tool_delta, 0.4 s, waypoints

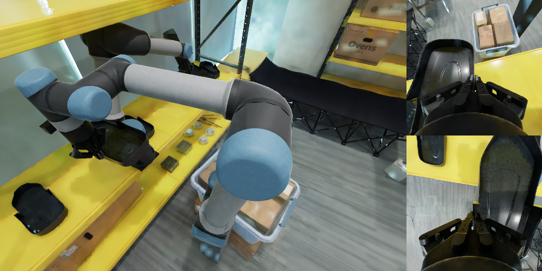R -351 507 397, 8 100 6, 41 -9 91, 3. L -83 649 1158, 42 87 -24, -71 15 -69, 4. Camera 848, 0 72 69, 100 0 0

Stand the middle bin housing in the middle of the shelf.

R681478619510503507497 L500500500500500500496
